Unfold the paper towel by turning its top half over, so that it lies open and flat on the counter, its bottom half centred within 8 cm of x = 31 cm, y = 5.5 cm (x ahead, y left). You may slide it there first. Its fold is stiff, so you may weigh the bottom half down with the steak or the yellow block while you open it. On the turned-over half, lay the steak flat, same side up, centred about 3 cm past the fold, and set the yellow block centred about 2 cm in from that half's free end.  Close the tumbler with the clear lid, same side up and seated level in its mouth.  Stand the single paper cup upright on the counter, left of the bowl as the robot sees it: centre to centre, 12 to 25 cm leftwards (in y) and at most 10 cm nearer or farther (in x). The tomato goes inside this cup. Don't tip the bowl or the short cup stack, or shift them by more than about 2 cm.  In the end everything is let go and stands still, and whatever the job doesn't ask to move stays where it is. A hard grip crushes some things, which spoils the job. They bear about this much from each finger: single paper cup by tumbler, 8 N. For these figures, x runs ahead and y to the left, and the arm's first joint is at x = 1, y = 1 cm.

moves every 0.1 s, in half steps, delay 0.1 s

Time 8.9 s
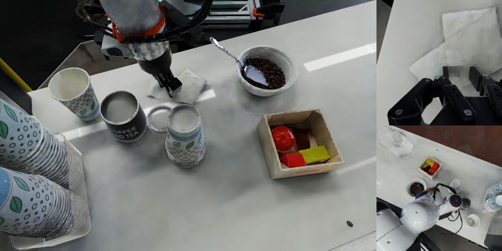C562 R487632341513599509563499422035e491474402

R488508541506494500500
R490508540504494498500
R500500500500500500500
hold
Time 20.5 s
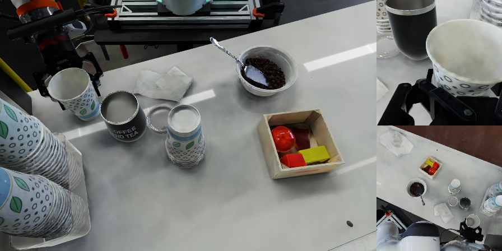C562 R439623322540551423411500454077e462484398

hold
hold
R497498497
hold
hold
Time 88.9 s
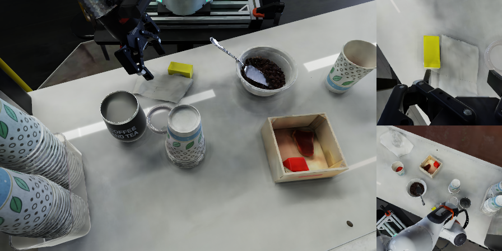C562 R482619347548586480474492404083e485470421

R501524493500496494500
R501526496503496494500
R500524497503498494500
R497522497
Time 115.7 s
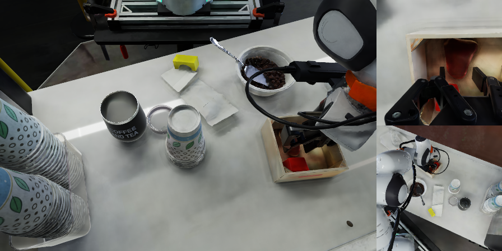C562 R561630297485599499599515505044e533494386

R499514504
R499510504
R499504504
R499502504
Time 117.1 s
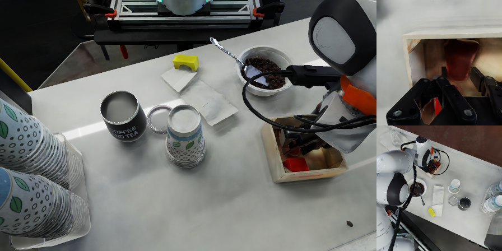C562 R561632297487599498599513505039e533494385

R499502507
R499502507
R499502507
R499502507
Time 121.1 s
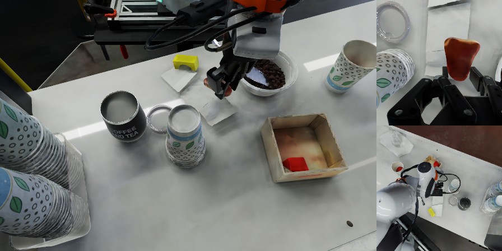C562 R520615327489599493574513567036e502471413

R444482519493474499490
R454482511493478499490
R465480500492484500490
R477488489492490500490
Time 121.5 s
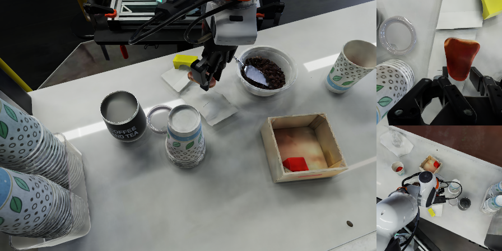C562 R512616334490599492564512576036e497469418

R484494482492496500490
R488498478493498499490
R489500473493498499490
R488504472494498500490
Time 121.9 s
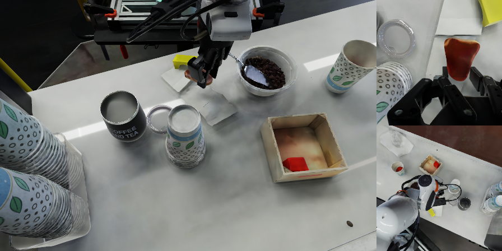C562 R512617336492599491562512577036e496469418

R488508469
R488508469
R488504466
R488498466494502503490
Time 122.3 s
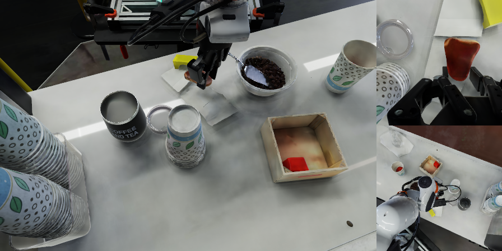C562 R511619336492599491561512578036e496469417

R488494466493502502490
R489490465493502502490
R489490465493502502490
R489490468
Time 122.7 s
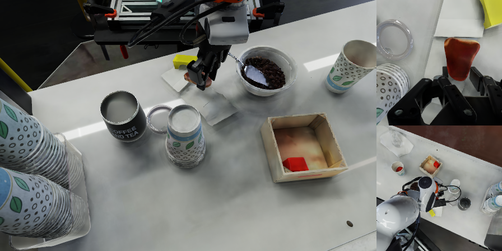C562 R511619336492599490561513578036e497470416

R491490469
R494494475
R497496483
R500500492
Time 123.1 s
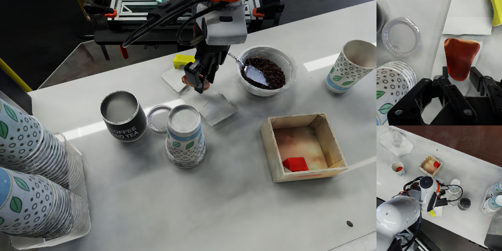C562 R510618332491599488561515577036e497470416

hold
hold
hold
R503500503
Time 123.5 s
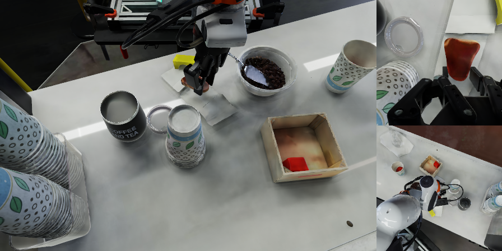C562 R509618332491599488562515577036e497470415

R503498503
R503498503
R503498503
R503498503
R503498503
R503498503
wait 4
R500518503
R499532504
R497540503501502499490
R499546501
R499546501
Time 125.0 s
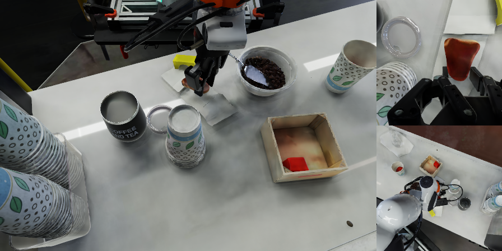C562 R510621332491599488562515577036e498470413

R499536499
R500532497
R501528496
R501526496
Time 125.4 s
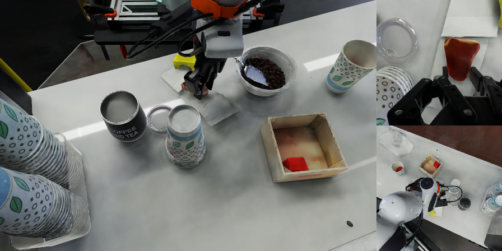C562 R509625333491599489562515577036e501472409

R500526494
R500528494
R498526493
R498522493
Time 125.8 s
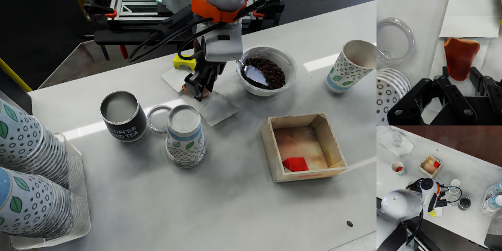C562 R510627333491599489562515577036e502472406

R497516492
R497512492
R498508490
R498508490
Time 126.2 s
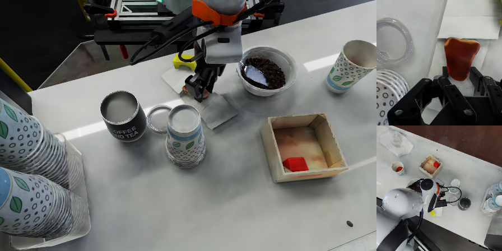C562 R510629334491599489563514577036e503473405

R497508492
R496506493
R496504496
R496502499
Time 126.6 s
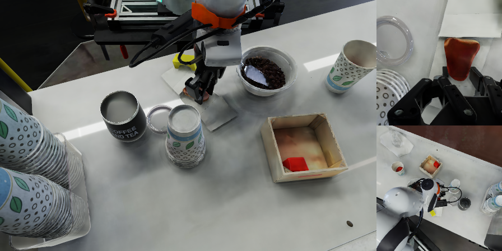C562 R510630332491599488563515576036e504474403

hold
hold
hold
hold
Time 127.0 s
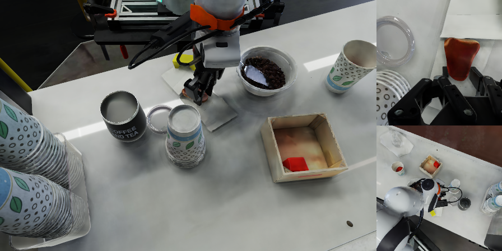C562 R509630332491599488562515577036e504474403

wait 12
R501498501500500500514
R501498501500500500513
R501498501500500500513
R501498501500500500506
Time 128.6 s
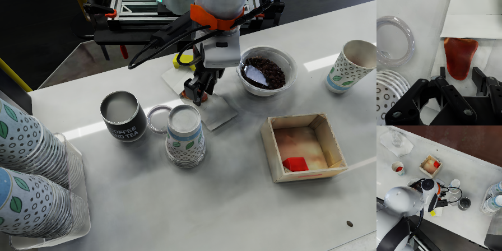C562 R509630332491599488562515577046e504474403

hold
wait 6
R500478500
R500456500
R493430504503498500500
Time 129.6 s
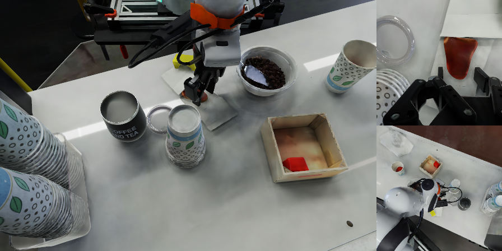C562 R510629332491599488562515577049e503473405

R486412509
R461416524508492497500
R437428537514484494500
R428448542515482492500
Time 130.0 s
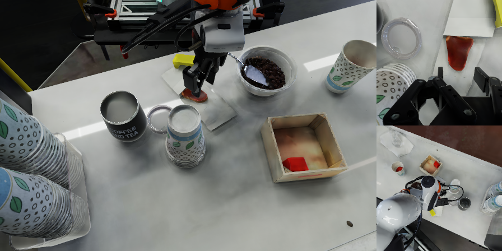C562 R508619333491599491561513578049e497470415

R437460558518480490500
R451466575521478487500
R467472573519478488500
R487476575518480487500
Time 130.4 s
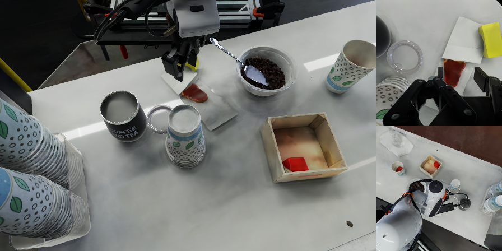C562 R498613341495600500552503585049e489469426

R501480569515482490500
R509484563512486490500
R510486553511488491500
R507488539508492491500
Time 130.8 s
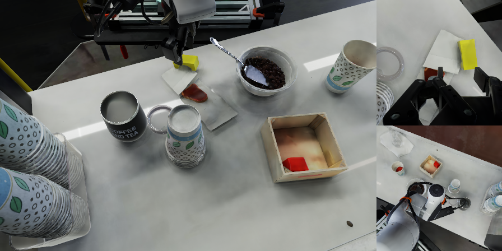C562 R498611352499600508544494589049e484469435

R502500524505494494500
R499508513503498494500
R497516509
R496518504
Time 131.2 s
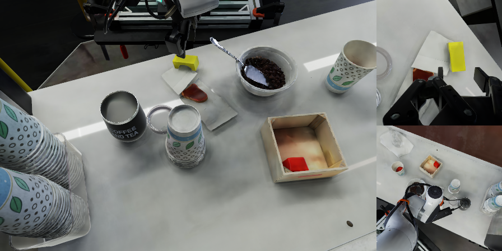C562 R499611357500599511541490591049e482470439

R496522499
R496524496
R496524493
R494520492
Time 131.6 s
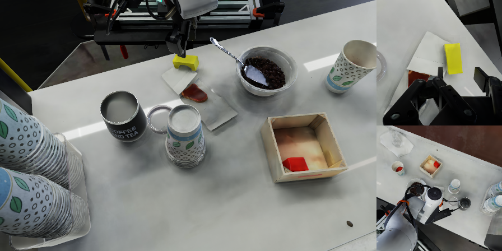C562 R500613358501599511541489591049e482470438

R494514489
R494510486
R494508486
R494508486
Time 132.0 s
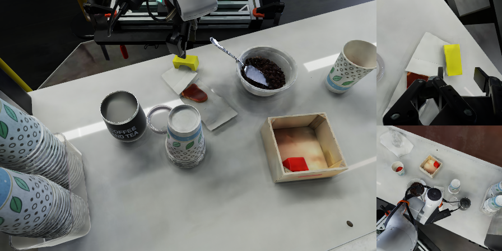C562 R500614358501599511541489591049e482469437

R493508487
R494506489
R495502490
R498500493
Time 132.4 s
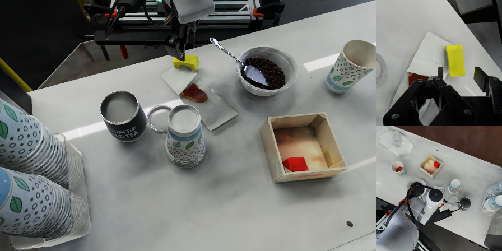C562 R499615357502599511541489590049e483469436

R500498494
hold
R503498500
R503498503
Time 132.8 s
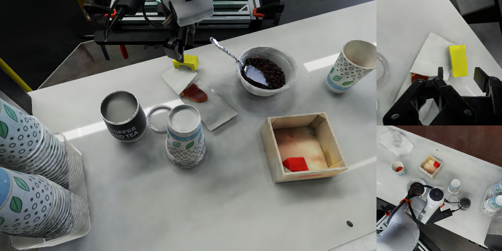C562 R498615357502599511541490590049e484469434

R503498503
R503498503
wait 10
R502506510500488500500
R500512514500480500500
R499514516500478500500
R496518513500482500500
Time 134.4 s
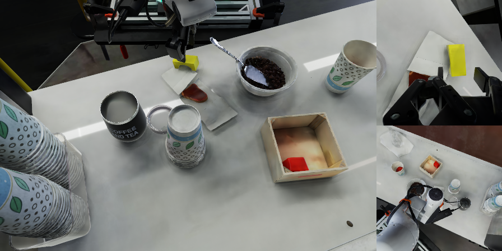C562 R499615358502599511537489592049e484469434

R495520509499486501500
R493524504499488501500
R493528502497488503500
R492532500497488503500
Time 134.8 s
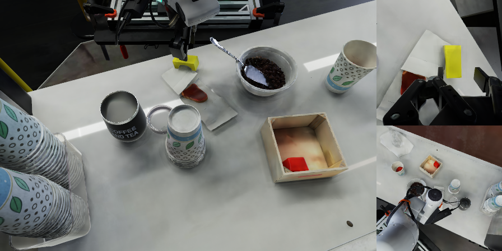C562 R500617359502599513532488594049e484469434

R490528499497490503500
R490524499497492503500
R490518496497494503500
R491514495496494502500
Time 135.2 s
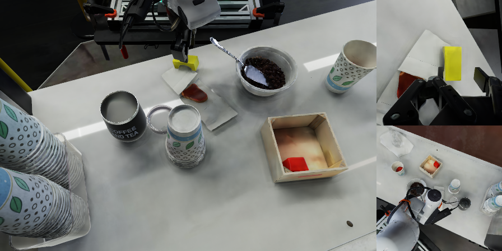C562 R500619360501599513530487595049e484469432

R491512495496496502500
R491512495496496502500
R491512497
R494508497
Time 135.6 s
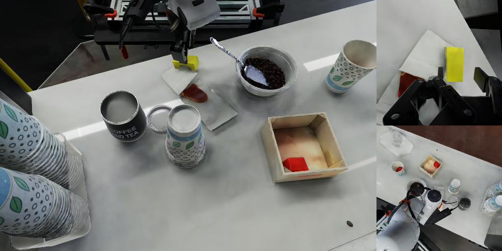C562 R499619360501599511529489595049e485469431

R496504499
hold
hold
R500506500
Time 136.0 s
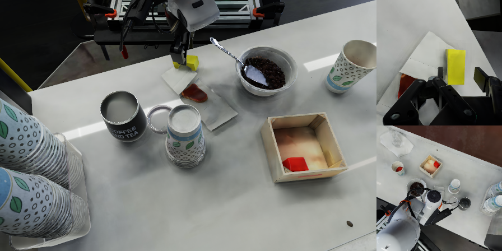C562 R499621360500599511528489595049e486469429

R500516500
R500522503
R502526504
R502524504
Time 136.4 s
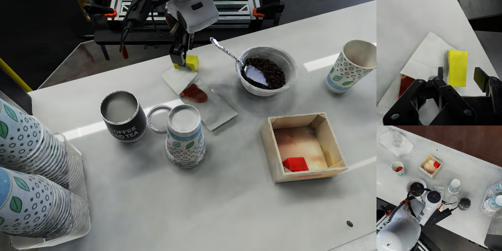C562 R498623360500599510528490596049e487469427

R504522504
R506520503
R506520503
R506516503
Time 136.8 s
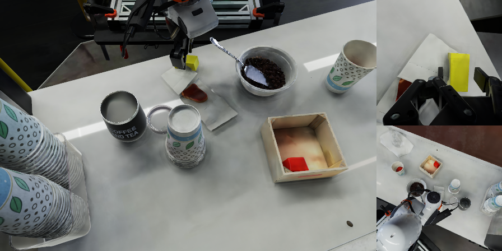C562 R498625360499599510527490596049e488469424

R503510503
R504504501
R504502501
R506500500
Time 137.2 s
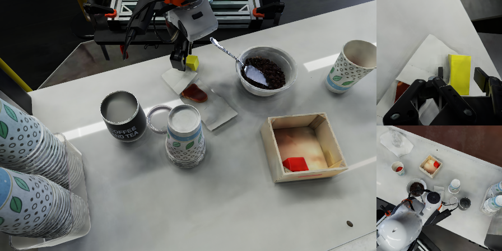C562 R498627360499599511527490596049e490469421

R506500500
R506500500
hold
hold
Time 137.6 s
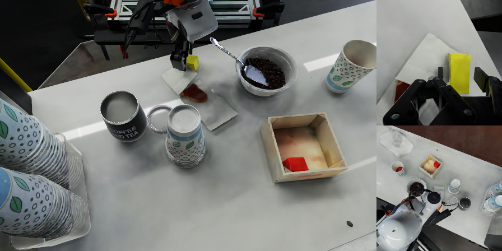C562 R499627360500599511528490595049e490469421

hold
hold
hold
R500500500501500501463
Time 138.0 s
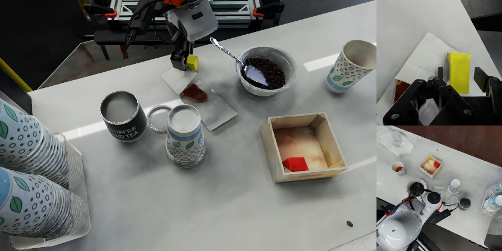C562 R499627360500599511528489595049e490469421

R500500500501500501463
R500500500500500500466
R499498499500500500475
R499498499500500500482
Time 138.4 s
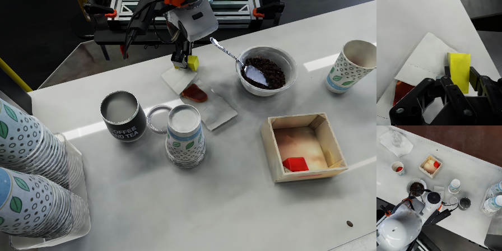C562 R499627360500599511528489595030e490469421

R499498499500500500482
R499498499500500500482
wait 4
R500478494501498501490
R500458489501496501490
R500444465499482504490
R503438442497472506490
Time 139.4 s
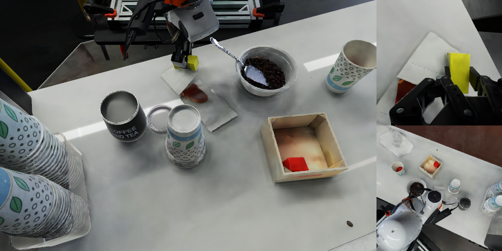C562 R499625359499599512526489596030e489469422

R502446425497462509490
R502458416498456511490
R506470415499452513490
R510482416501448517490
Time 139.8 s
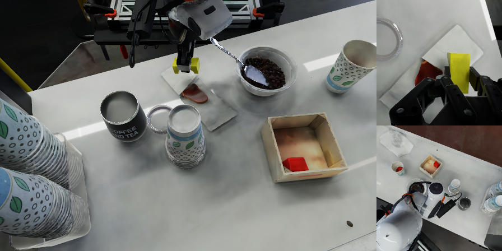C562 R500616346495600507506493600030e490469423

R516488419502448518490
R523492420502448518490
R533492424502448518490
R540490425502448518490
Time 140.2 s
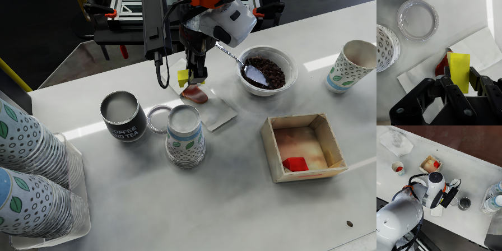C562 R503614335488599504484494599030e494469418

R549490431502448518490
R555488436502450518490
R540494455500464514490
R536496459500468514490
